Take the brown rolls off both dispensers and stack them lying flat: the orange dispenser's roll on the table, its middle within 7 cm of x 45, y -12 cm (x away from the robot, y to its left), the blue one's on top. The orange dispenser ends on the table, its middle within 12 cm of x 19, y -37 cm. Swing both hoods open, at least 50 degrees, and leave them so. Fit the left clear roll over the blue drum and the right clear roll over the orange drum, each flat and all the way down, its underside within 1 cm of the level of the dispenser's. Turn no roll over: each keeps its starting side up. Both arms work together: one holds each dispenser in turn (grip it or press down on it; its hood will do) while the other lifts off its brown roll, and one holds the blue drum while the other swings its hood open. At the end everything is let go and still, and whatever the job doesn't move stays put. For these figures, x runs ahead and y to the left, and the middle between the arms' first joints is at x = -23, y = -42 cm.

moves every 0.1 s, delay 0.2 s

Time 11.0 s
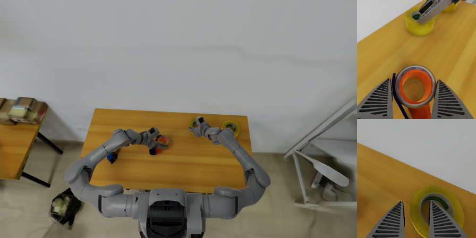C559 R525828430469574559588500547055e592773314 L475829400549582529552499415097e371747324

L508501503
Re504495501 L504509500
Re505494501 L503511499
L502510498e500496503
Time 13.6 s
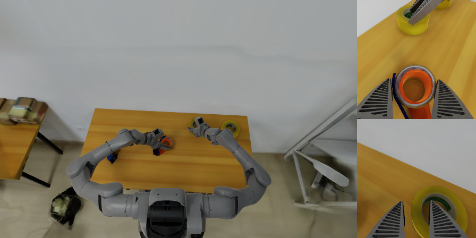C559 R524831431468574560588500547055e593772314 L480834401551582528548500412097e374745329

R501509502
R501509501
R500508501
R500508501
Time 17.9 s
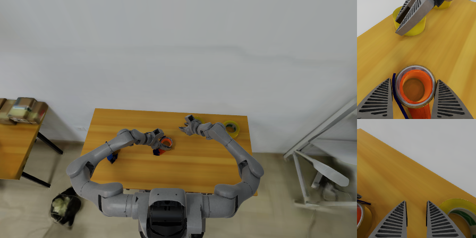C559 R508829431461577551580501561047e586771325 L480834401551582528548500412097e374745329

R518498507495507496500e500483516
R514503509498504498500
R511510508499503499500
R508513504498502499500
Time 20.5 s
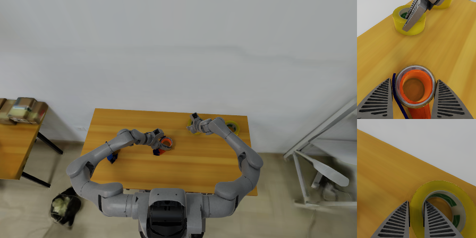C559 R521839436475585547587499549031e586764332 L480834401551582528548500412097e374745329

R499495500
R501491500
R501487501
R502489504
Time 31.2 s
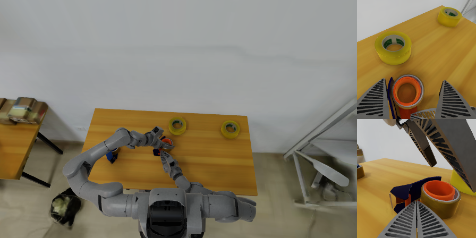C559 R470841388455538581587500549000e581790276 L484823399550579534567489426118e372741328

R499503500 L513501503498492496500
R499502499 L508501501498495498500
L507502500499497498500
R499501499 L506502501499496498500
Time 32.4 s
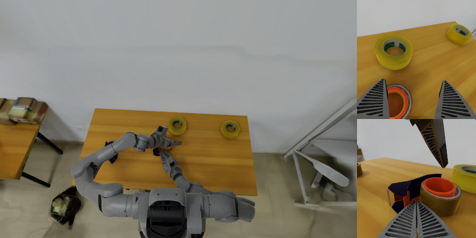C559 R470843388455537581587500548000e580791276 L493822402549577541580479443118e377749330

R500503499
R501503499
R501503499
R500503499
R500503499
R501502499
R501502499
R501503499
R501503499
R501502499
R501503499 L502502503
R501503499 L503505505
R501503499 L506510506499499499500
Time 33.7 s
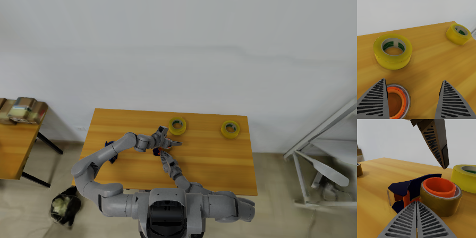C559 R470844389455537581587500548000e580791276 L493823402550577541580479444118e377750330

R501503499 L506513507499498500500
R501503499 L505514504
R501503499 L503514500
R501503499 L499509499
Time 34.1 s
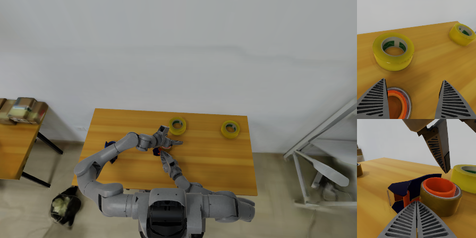C559 R470844389455537581587500548000e580791276 L495827404549577541581478445118e379752332

R501503499 L496504500500499499500
R501503499 L490501503500498500500
R501503499 L487500503500497500500
R501503499 L486499502
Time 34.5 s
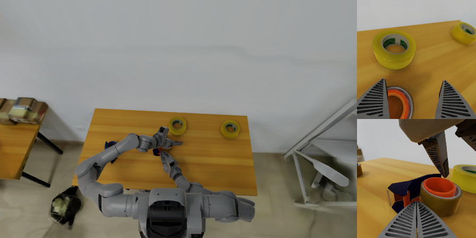C559 R470844389455537581587500548000e580791276 L494830405549577542581478446118e379753331

R501503499 L486501500500497500500
R501503499 L485502499500497500500
R501503499 L486503497499497500500
R501503499 L484503497499497500500
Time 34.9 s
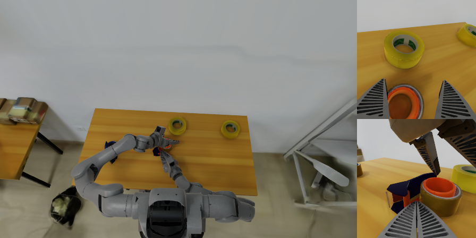C559 R470844389455537581587500548000e580791276 L488830407547576544583479449118e376752328

R501503499 L483503497500497499500
R501503499 L479503496500496499500
R501503499 L475504496500495500500
R501503499 L474502494499494501500
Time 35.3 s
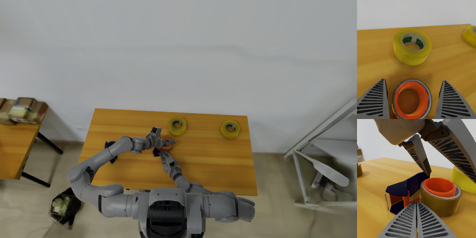C559 R470844389455537581587500548000e580791276 L481831406545576546586478453118e373749324

R501503499 L474502491499494500500
R501503499 L475501488500494500500e488492478
R501503499 L477502485499494500500e489492477
R501503499 L483506481498496500500
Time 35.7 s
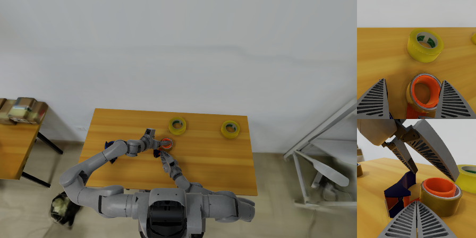C559 R470843389455537581587500548000e580791276 L471831406541576551589478460118e368745317

R501503499 L486505483498497500500
R501503499 L496503491
R501503499 L506502499499501500500
R501503499 L520501506499504500500e510524512
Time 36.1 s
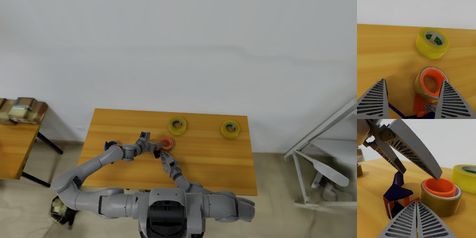C559 R470843389455537581587500549000e580791276 L464831402538576553591478466118e365742311

R501503499 L529498513500506500500e516530519
R501503499 L535497512500502500500
R501503499 L533497510500498500500
R501503499 L528496505500498499500
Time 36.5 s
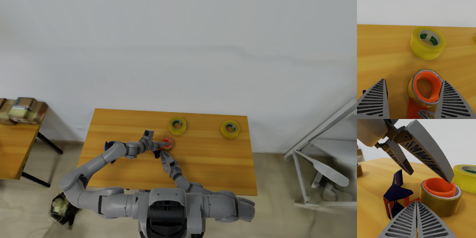C559 R470843389455537581587500549000e580791276 L471832404539577551590478463118e369749315

R501503499 L519502499500503504500
R501503499 L514508495501507508500
R501503499 L509504498501506506500
R501503499 L503503499501507506500
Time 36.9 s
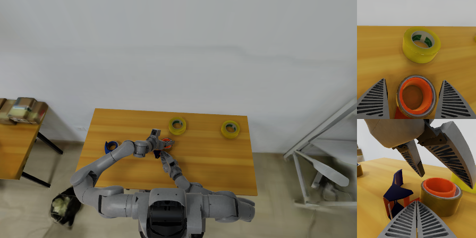C559 R470844389455537581587500549000e580791276 L480833405537578551591482462118e375757322

R501503499 L499506497501509507500
R501503499 L500506496501509507500e503491512
R501503499 L500503498500505505500e502492510
R501503499 L498500502501504504500
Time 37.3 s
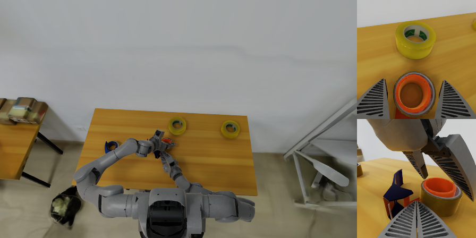C559 R470844389455537581587500549000e580791276 L481836403535581548587490453118e378757326

R501503499 L499503499500505504500
R501503499 L500505496500506504500
R501503499 L500504498501506504500
R501503499 L500504497501506505500
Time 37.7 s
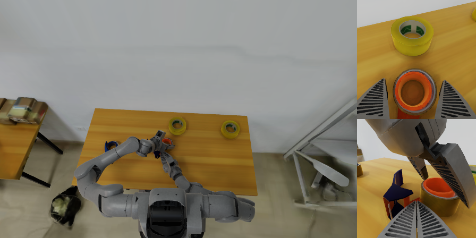C559 R470844388455537581587500549000e580791276 L481838403533582546585495447118e379755329

R501503499 L500503498500504504500
R501503499
R501503499
R501503499
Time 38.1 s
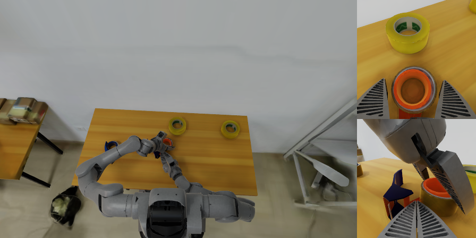C559 R470844388455537581587500549000e580791276 L481839402532584544582500442118e380755331

R501503499
R501503499
R501503499
R501503499
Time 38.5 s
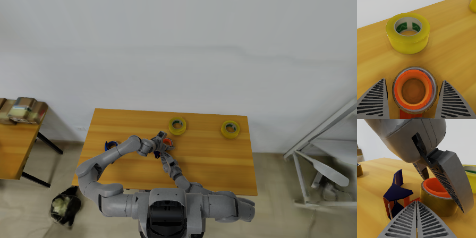C559 R470844388455537581587500549000e580791276 L481839402532584544581500442118e380755331

R501503499
R501503499
R501503499
R501503499
R501503499
R501503499
R501503499 L500500500500500500460
R501503499 L500500500500500500460
R501503499 L500500500500500500470
R501503499 L500500500500500500471
R501503499 L500500500500500500471
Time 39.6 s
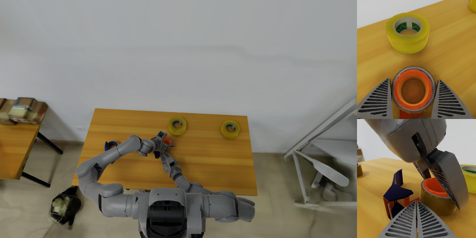C559 R470844388455537581587500549000e580791276 L481839402532584544581500442099e380755331

R501503499 L500500500500500500471
R501503499 L500495500
R501503499 L500491500
R501503499 L500479501
R501503499 L500470502
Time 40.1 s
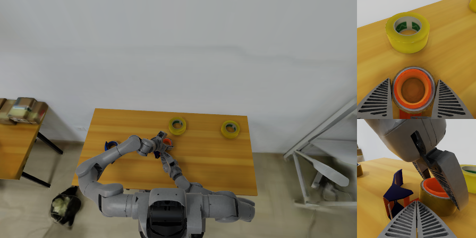C559 R470844388455537581587500549000e580791276 L481839402531584544581500442099e380754332

R501503499 L500463503
R501503499 L500460503
R501503499 L500471504e494474507
R501503499 L488480512502499500490e489471501
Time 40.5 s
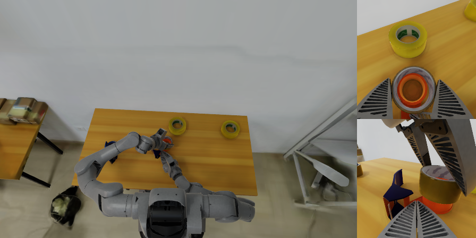C559 R470844389455537581587500549000e580791276 L481828401531585543581499442099e379750333

R501503499 L475480522502497499490
R501503499 L473483521502497499490
R501501499 L471493520
R501500499 L468499521501497500490
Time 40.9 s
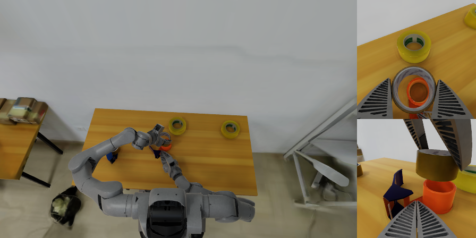C559 R470844388455537581587500549000e580791276 L476820405532584545582500443099e376741333

R501498499 L464502523502496500490
L476502515
R503493496 L476503514500498501490e494490494
R505487492 L472502519501498500490e494490494
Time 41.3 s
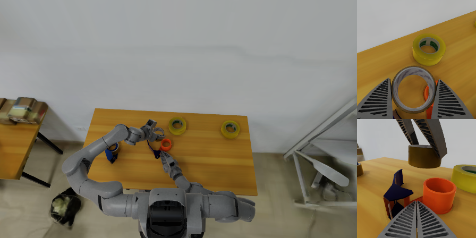C559 R470843388455537581587499549000e580791276 L465819413531583547584500445099e372737329

R506483490 L464499525502496500490
R505487494 L475500516501497500490
R506485490 L476501516501498500490
R508480485 L472501520501498500490
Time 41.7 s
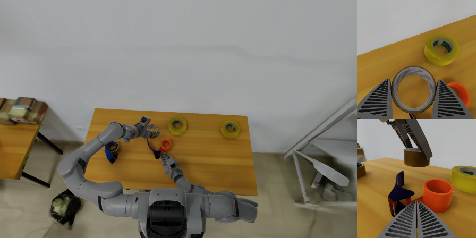C559 R471840384455538581587499549000e583789274 L455820419530583548585499448099e369734326

R508478481e511490482 L465502522501496501490
R505484487e506494485 L477500515
R491485489501499501500 L477499516502498500490
R480481492501497501500 L472499520502498500490
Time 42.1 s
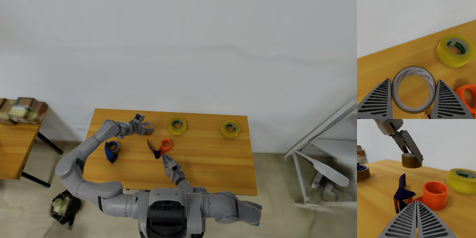C559 R474835378455538581587500549000e587786270 L446822425528583549587499451099e368732325

R473477492501496501500 L465500525502497500490
R482480498502497501500 L477499518
R481486501502494501500 L478502517501498500490
R475490501501489501500e498502510 L474504520501497500490
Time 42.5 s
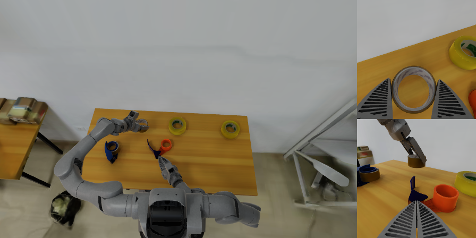C559 R467831373452539579585500553000e585787269 L436822432527582550588500452099e368731324

R475490502501488501500e498503512 L472504522502497500490e502507501
R474492503501487501500 L476510522e503510503
R471494504501484501500 L478523517
R483494508502490500500 L487515512
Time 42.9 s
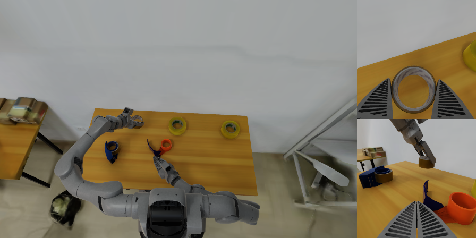C559 R457829371440538570576500565000e585788273 L426824440526581553589501455099e368732325

R483494509502490500500 L490512514
R473495504501485501500 L488517517
R466495506502483501500 L489518514
R464496507502484501500 L495513511
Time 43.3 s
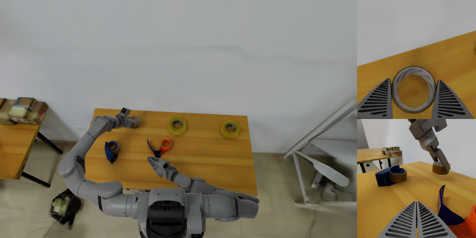C559 R448829371427538557562501578000e584789282 L420832445526582552589500455099e370735327

R475494508502490501500 L498507507
R474494509502492500500 L499505504
R466498505501490500500 L500504502
R462497507501490501500e469509522 L500506501
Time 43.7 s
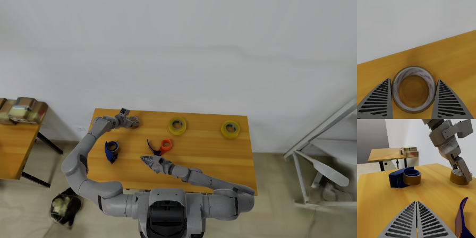C559 R436830372418538542546500589000e579790293 L418838448526581552590500456099e372737330

R463497509502493501500e466510517 L499504501
R462497510502496501500 L499502502
R463498508501496501500
R475496506501498501500
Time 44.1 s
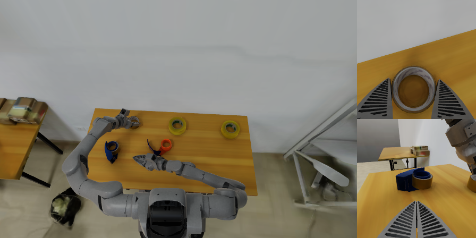C559 R422833373413538532535501594000e569793300 L418839448526581552590500456099e372737330

R480495507
R480497506
R481497507
R484496507
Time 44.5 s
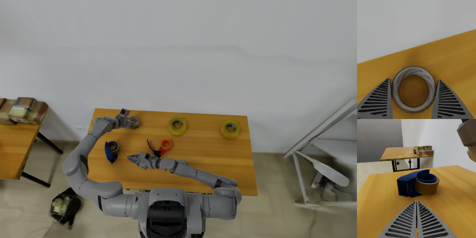C559 R413834374412538530533501595000e560795304 L417839448526581552590500456099e372738330

R487495506
R490495505
R491494505
R492494506
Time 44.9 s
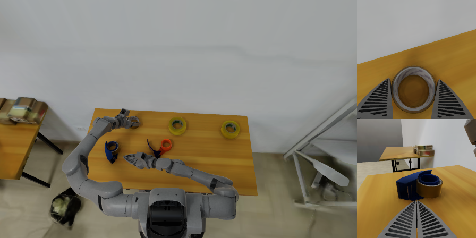C559 R408835375413538530533501595000e555795305 L417839448526581553590500455099e372738330

R492493506
R493494505
R492493505
R494493505
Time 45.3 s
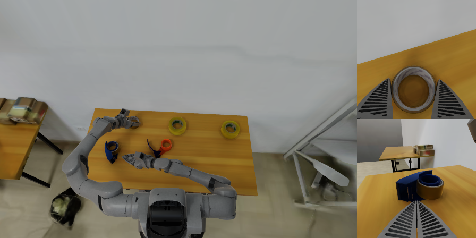C559 R405836375413539530533501595000e553796306 L417839448526581553589500455099e372738330

R496492505
R498493504
R498493504
R499495503
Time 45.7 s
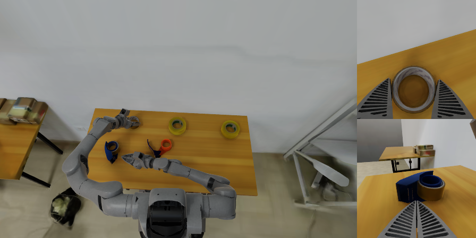C559 R404836375413538530533501595000e552796306 L417839448526581553589500455099e372738330

R499496502
R500498501
hold
hold
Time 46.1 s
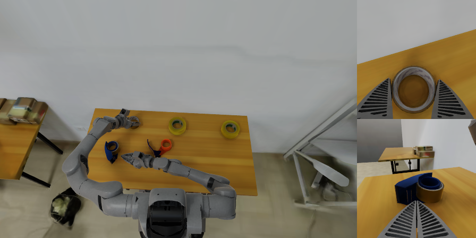C559 R404835376412537530533500594000e551796306 L417839448526581553589500455099e372738330

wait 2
R496501502 L500500500500499500522
R493502503 L500500500500499500522
R485506505 L502500499500500499520
R478509505 L503499499
R474509505500501500500 L500492498
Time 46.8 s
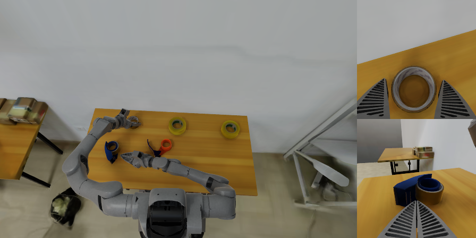C559 R402835378412537531533500594000e549795307 L417839448525581553590501456117e372738330

R473509505 L499486497
R477509504 L495476493
R482509503 L494467490500499500500
R489507501 L493473492
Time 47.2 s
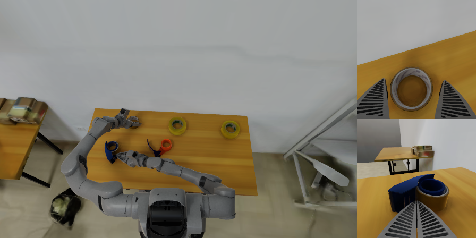C559 R393839380413537532535499594000e540795308 L418836447526581553590500456118e371736328

R494507499 L488482484499494499500
R498508499e495501494 L485484475499488496500
R499507498e496502494 L483492472499489497500e488495470
R500506498 L482498470499489497500e489494467
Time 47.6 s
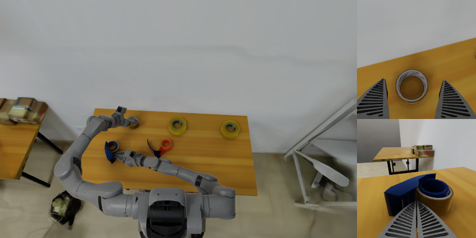C559 R389841382413537532534499594000e535794308 L416824443525580555592497461118e367731322

R500505498 L483504463498486495500
R500505499 L484506469498489497500
R500505498 L482503471499489498500
R500505498 L482497469500486495500
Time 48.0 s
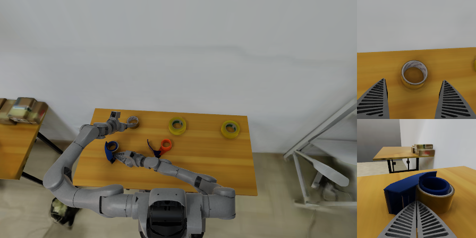C559 R389843382413537532534499594000e534795307 L410821432521579558597490478118e362727309

R500505498 L484510467497489497500
R499504498 L484520455495487495500e495527458
R500503497 L483521448495485494500e494550446
R500503497 L482524445494485493500e496556444
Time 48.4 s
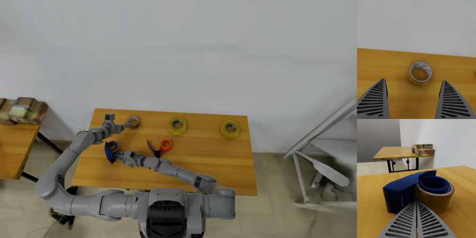C559 R389843382413537532534499594000e534795307 L405814428516575564599487491118e361724299

R500503497 L482527449494489494500e500546451
R500503497 L491523463496495496500
R500503497 L493513477499498498500
R500503498 L493509483499498499500
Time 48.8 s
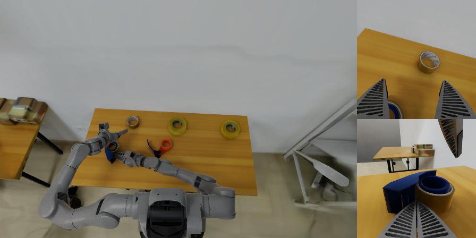C559 R389843382413537532534499594000e533795307 L398818413512576563598480507118e359738283

R501503498 L495508486
R501503499 L495505490
R501502500 L496504492500499500500
R501502500 L497503493
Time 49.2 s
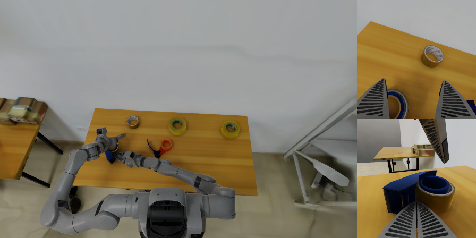C559 R389843381413537532534499594000e533795307 L395820407511577563597478509118e360743276

R501502500 L497503494
R501502500 L496502494
R501502500 L496502494500499500500
R501502500 L497503495
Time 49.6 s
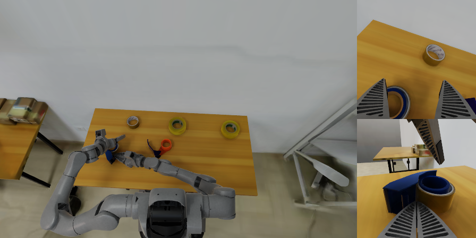C559 R389843381413537532534500594000e533795307 L394821405511577563597478510118e361744273

R501502500 L498502497
R501502500 L498501499
hold
hold
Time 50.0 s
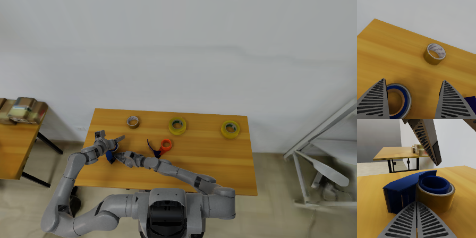C559 R389843381413537532534500594000e533795307 L394821404511576564597477511118e361745271

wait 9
R501502500 L501502503
R501502500 L502505506
R501502500 L502509508
R501502500 L500511508
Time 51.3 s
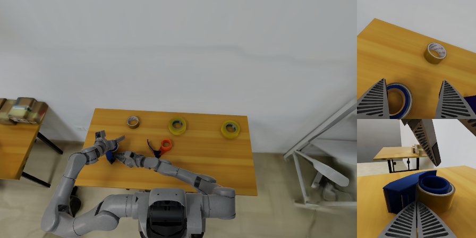C559 R389843381413537532534500594000e533795307 L394823404511577563597478511118e361745272

R501502500 L499511505
R501502500 L499511504
R501502500 L497507501
R501502500 L495502500
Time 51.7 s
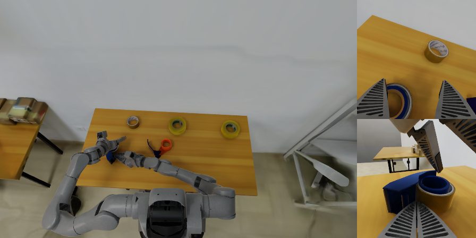C559 R389843381413537532534500594000e533795307 L395827405511577563597478510118e361746273

R501502500 L490500496
R501502500 L487501492
R501502500 L487504488499499500500
R501502500 L488505487
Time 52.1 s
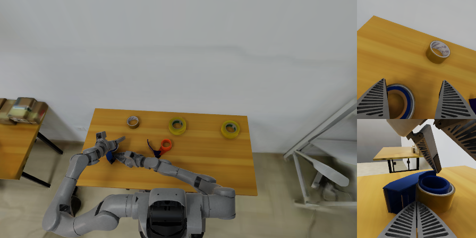C559 R389843381413537532534500594000e533795307 L392828405511576564597478510118e361747272

R501502500 L489505486499499500500
R501502500 L491505486
R501502500 L491506484499499500500
R501502500 L491506483
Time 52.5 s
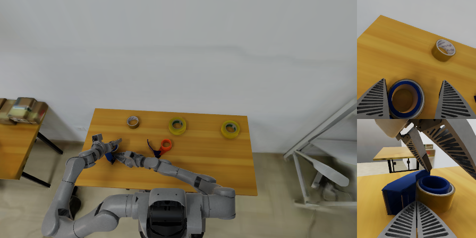C559 R389843381413537532534500594000e533795307 L387828401509576564597478512118e362747267

R501502500 L489506479500499499500
R501502500 L488506476500498499500
R501502500 L489506472
R501502500 L491506470
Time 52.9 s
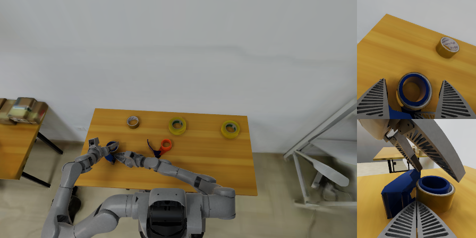C559 R389843381413537532534500594000e533795307 L382829395509576564597478513118e364747259

R501502500 L494506470498498500500
R501502500 L497506471
R501502500 L499505474
R501502500 L500505478
